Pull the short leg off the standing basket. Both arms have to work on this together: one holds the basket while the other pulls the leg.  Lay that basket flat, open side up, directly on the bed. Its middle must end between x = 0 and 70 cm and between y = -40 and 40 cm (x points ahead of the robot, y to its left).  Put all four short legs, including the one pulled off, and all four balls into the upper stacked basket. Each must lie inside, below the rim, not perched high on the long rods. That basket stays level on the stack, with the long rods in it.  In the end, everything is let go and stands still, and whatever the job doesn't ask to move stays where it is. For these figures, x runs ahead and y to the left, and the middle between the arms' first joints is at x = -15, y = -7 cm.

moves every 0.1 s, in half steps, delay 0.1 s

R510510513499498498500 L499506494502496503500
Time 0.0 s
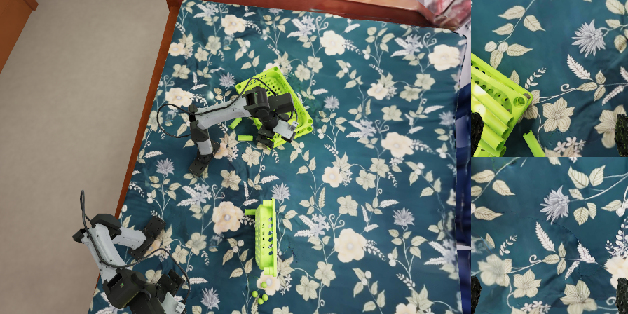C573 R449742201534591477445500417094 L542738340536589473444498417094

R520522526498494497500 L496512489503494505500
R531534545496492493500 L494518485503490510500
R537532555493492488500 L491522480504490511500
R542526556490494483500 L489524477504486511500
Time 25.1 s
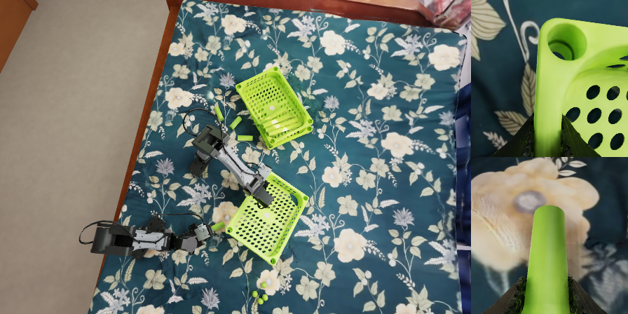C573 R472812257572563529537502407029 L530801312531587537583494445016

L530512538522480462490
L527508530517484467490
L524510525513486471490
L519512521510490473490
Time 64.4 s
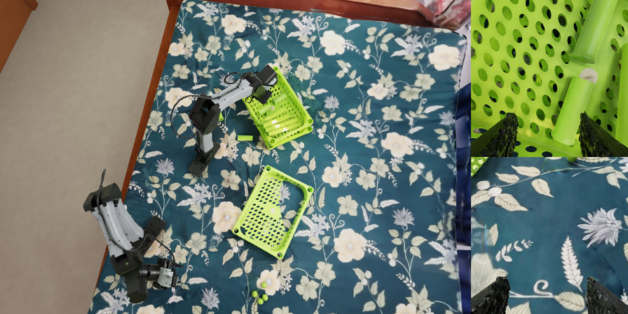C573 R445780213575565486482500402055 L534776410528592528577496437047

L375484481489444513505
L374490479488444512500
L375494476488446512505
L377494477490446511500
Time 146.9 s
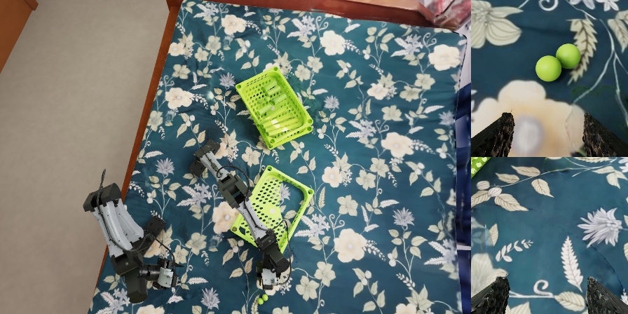C573 R445780213575565486482500402055 L530805197489557418401495510051

L497452476483506494500
L497452476483506494500
L497452476483506494500
L497452476483506494500
L498454478485504495500
L499462482488504495500
L498474489492502498500
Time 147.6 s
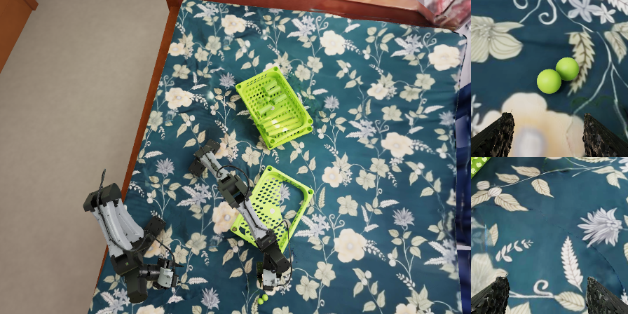C573 R445780213575565486482500402055 L531802195489553416401498511051

L497484495
L496488498
L496488498
L496490498
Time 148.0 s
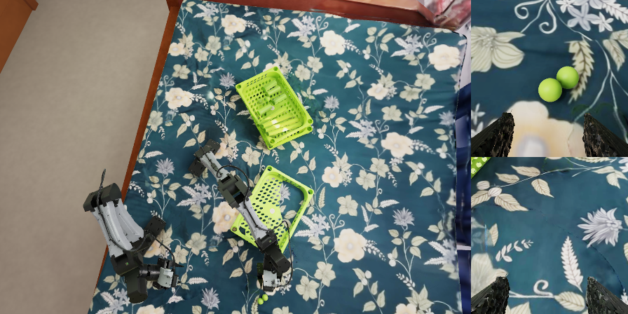C573 R445780213575565486482500402055 L531801194489551415401499512051

L496492498
L497492499
L497492499
L496492498
L495502487
L495514475
L496528465
L494540462
L487534470
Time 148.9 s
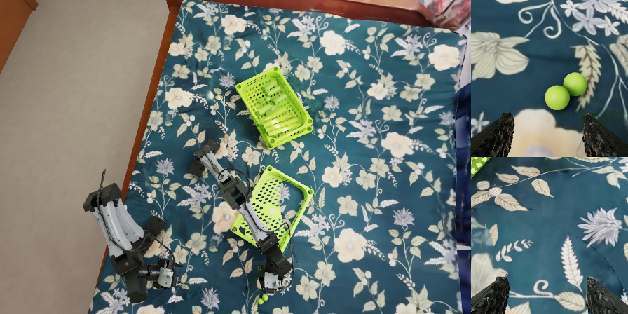C573 R445780213575565486482500402055 L533802192489549414401500512051

L484528472
L487520473
L492512479
L492518482504496502500
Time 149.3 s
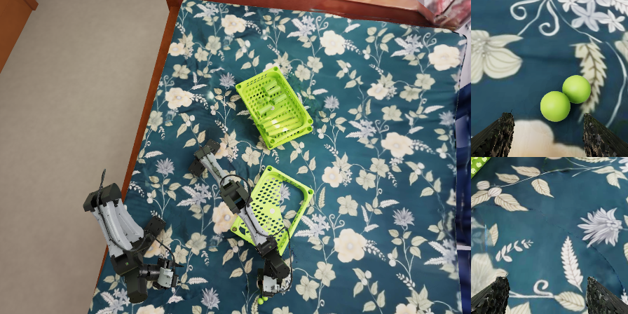C573 R445780213575565486482500402055 L531806187488549414401500514051

L492522486506494503500
L493522483505494501500
L493522488506494503500
L493524488506494503500
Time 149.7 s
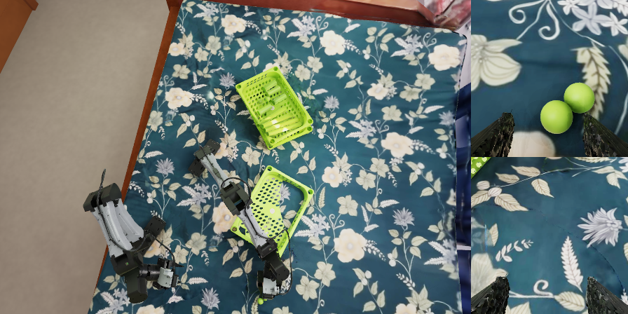C573 R445780213575565486482500402055 L531808185488548413401501515051

L495524487506494503500
L495528487509494504500
L492526491509494504500
L491524496509492504500
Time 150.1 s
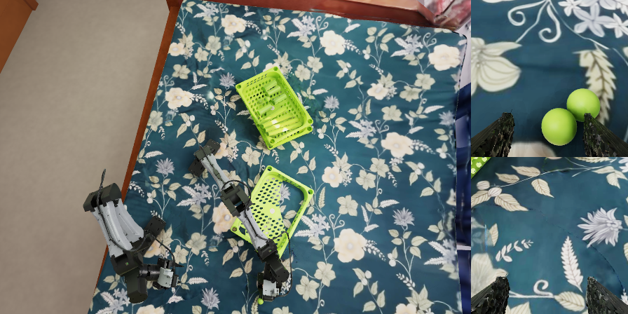C573 R445780213575565486482500402055 L531809183487547413401502515051

L491522501510492506500
L494520501509492504500
L494520501509494504500
L494520501509494504500
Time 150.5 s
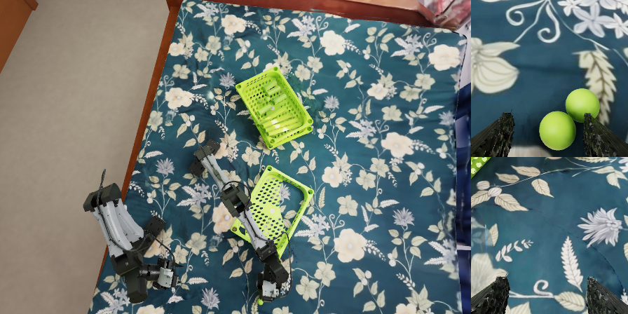C573 R445780213575565486482500402055 L531809182487547413401501515051

L494520501509494504500
L494520501509494504500
L494520501509494504500
L494520501509494504500
L494518501509494504500
L497512502506496503500
L498506501
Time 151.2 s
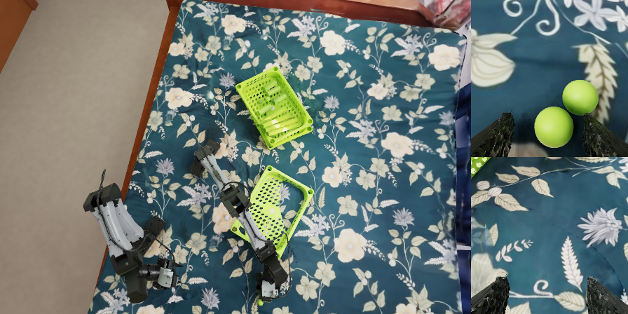C573 R445780213575565486482500402055 L530811183488550414401499513051

L503500501
L504498500
hold
hold
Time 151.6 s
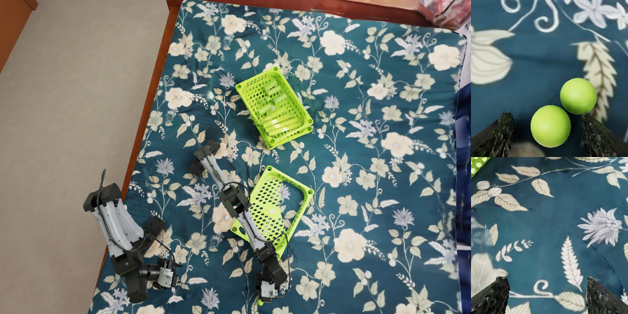C573 R445780213575565486482500402055 L530812182488550414401499513051

hold
hold
L503500501500498500495
L501500502500498500495
L501500502500498500492
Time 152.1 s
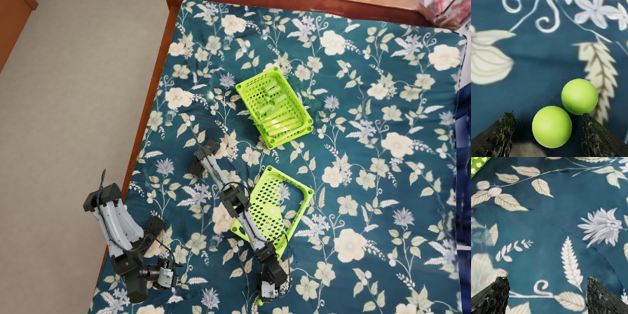C573 R445780213575565486482500402055 L530812182489550414401499512048

L501500502499500498492
L500500500499500498492
L500500500499500498492
L501498502499500498492
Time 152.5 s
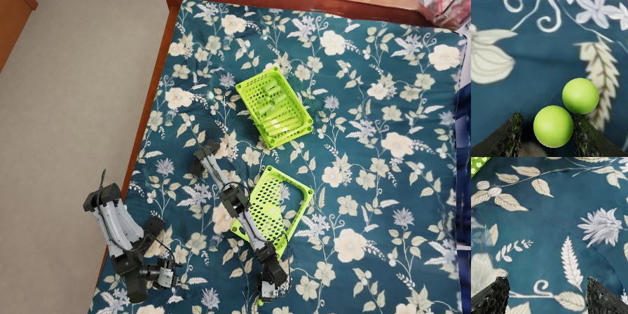C573 R445780213575565486482500402055 L530812182489551414401499512037

L498500501499500498492
L498500501499500498492
L498500501499500498492
L498500501500500500492
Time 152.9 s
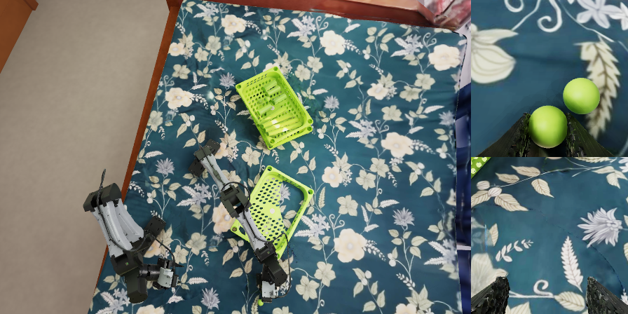C573 R445780213575565486482500402055 L530812182489551414401499512025

L498500501500500500492
L498500501500500500495
L498500501500500500495
L499488514500500500506
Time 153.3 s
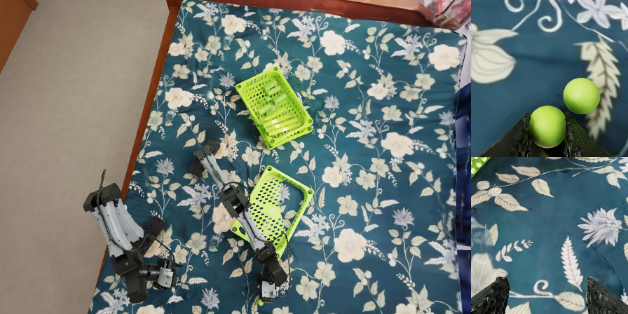C573 R445780213575565486482500402055 L530812182489551414401499512024

L501474525
L502458547503496498500
L504442565508494498500
L506428573510488497500
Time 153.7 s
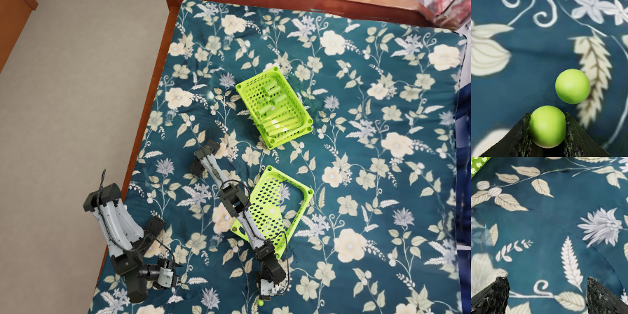C573 R445780213575565486482500402055 L528812186489552415401498511024

L516412574508484493500
L524398576507480489500
L527394577507478489500
L525400583509476488500
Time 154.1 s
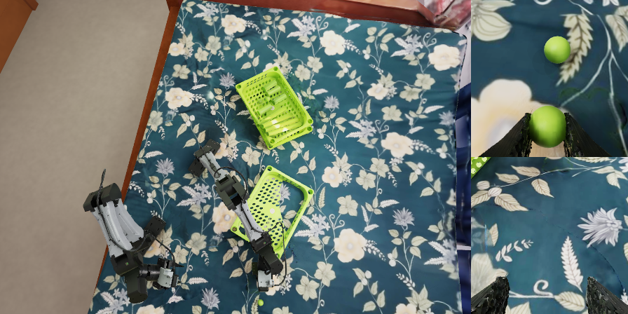C573 R445780213575565486482500402055 L527806197494559419400497505024

L522412589513474490500
L519426591515472494500
L518432594514472496500
L517436599514470496500
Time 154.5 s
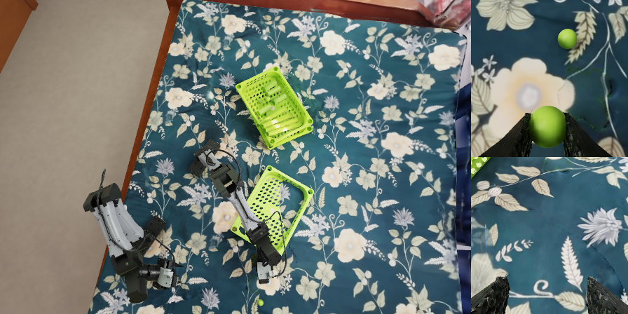C573 R445780213575565486482500402055 L528796208505564424400501494024

L517440599512470497500
L516442602512470497500
L515444605511470498500
L513450606510470501500
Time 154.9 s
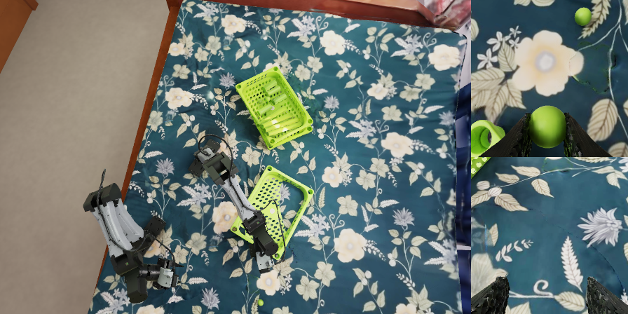C573 R445780213575565486482500402055 L528790221515570430402503482024

L512456607508470502500
L512460607507470500500
L509464606507472500500
L508466609505472501500
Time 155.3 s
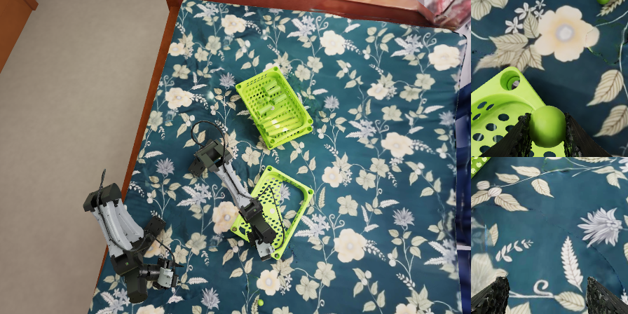C573 R445780213575565486482500402055 L529786235523573436405503470024

L508468609505472501500
L507470607504472502500
L505472606504474502500
L504474609504474502500
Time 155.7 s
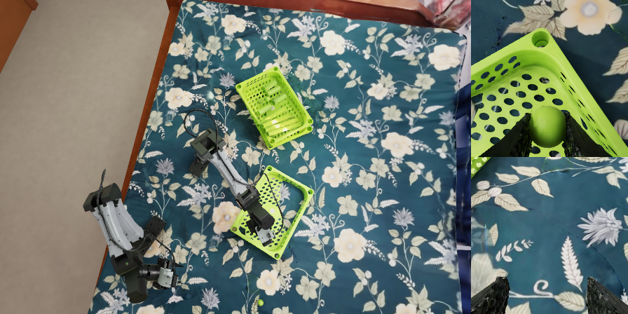C573 R445780213575565486482500402055 L529783249529576441409502458024

L503478607504474502500
L501478608504474502500
L498478608504474502500
L497480606506474503500
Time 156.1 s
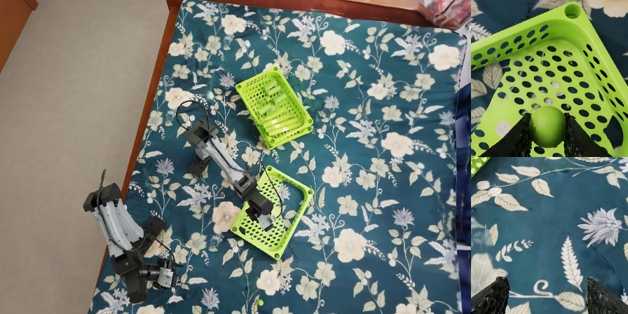C573 R445780213575565486482500402055 L530781263535577446415502448024

L496480607506474503500
L495482610508472505500
L493486611508474505500
L490488610507474508500
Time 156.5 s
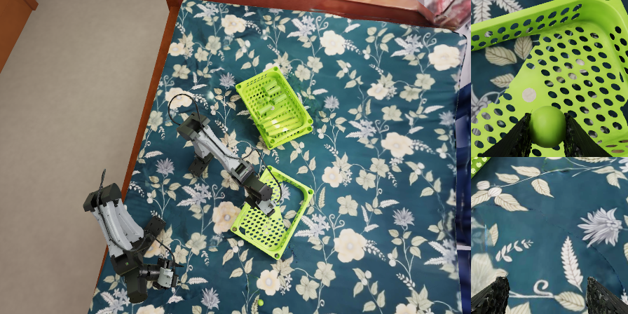C573 R445780213575565486482500402055 L531777277540578453422502437024

L489488611507474508500
L487490608508476509500
L484490607508476509500
L481490606508476509500
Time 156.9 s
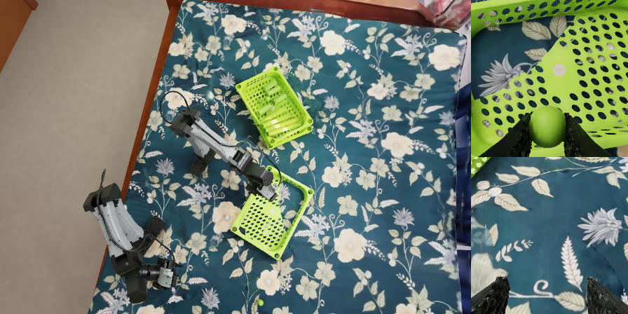C573 R445780213575565486482500402055 L533774292544580460432501427024

L479492603508478509500
L478492601508480509500
L477494599508482509500
L476492598505484509500
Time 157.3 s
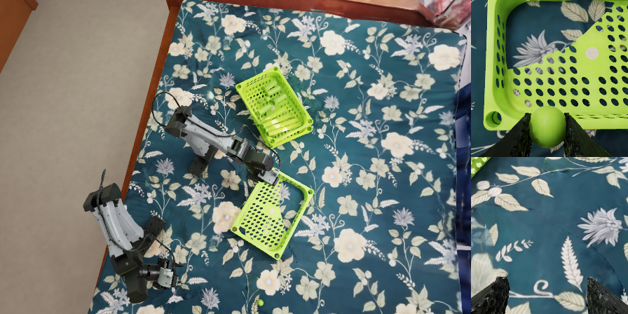C573 R445780213575565486482500402055 L533772307547583469444501417024

L477488595504484507500
L476484589502486508500
L475482584501488506500
L478476580500488507500
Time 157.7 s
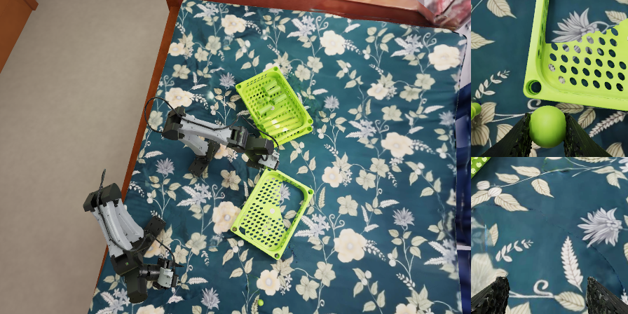C573 R445780213575565486482500402055 L533772323547586479456502410024

L481468578499490503500
L485462576498490501500
L485466576498490501500
L484470575498490504500
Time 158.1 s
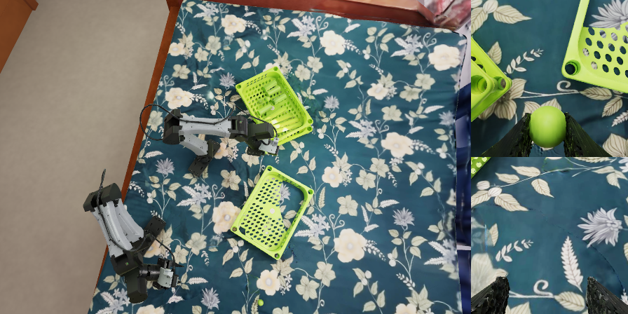C573 R445780213575565486482500402055 L532771338546588486468502405024

L485474574498490504500
L487480573497490506500
L486482571497490506500
L488482570496490505500
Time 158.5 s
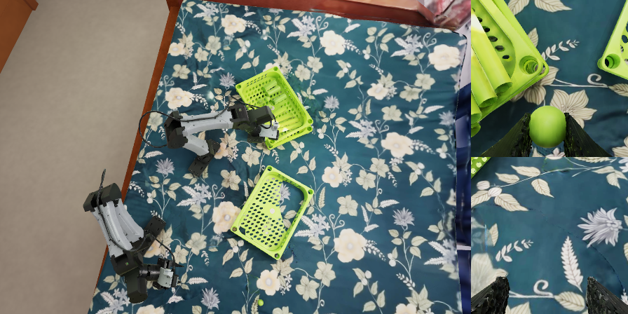C573 R445780213575565486482500402055 L532768353545589493480502402024

L488482570496488505500
L489484572496488505500
L490486571496488505500
L491490572496488505500
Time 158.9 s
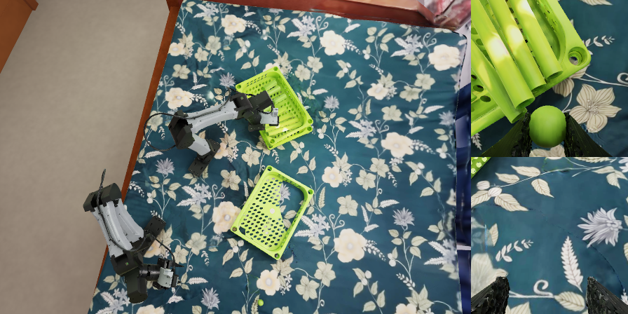C573 R445780213575565486482500402055 L532768367542591498492502400024

L491492572496486505500
L491494572496486505500
L493496571496484505500
L493500571496484505500
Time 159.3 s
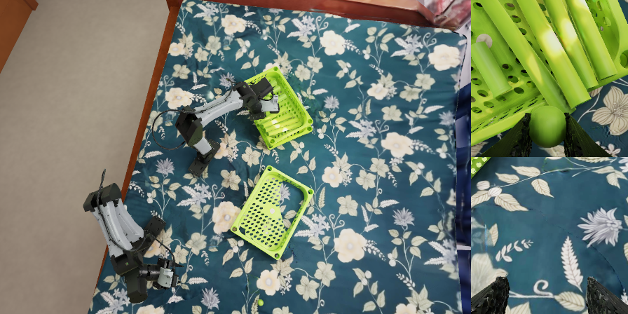C573 R445780213575565486482500402055 L532769381538592502503501400024

L494504573496482505500
L494508576496482505500
L493510578497480506500
L494512580499480505500
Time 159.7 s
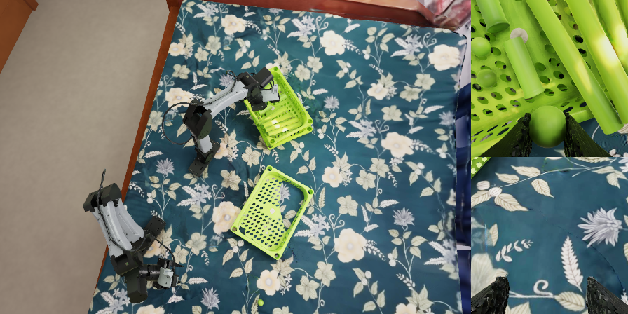C573 R445780213575565486482500402055 L533772394535594504515499401024

L495514582499478505500
L495516582499476505500
L497518585500474504500
L497520585500474504500
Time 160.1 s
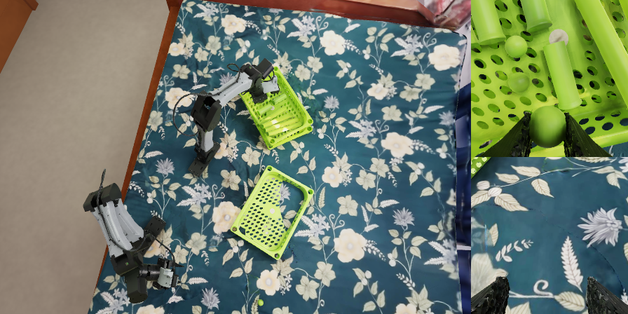C573 R445780213575565486482500402055 L533776406530595505525497403024

L497524585500474504500
L499528584500474504500
L497532581500474504500
L496532565502478503500
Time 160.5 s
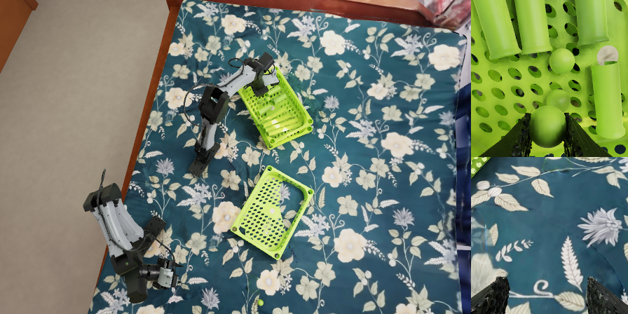C573 R445780213575565486482500402055 L534783419526596507537497407024

L495532551501482502500
L495526535503488501500
L497522530503492498500
L497522523503494498500
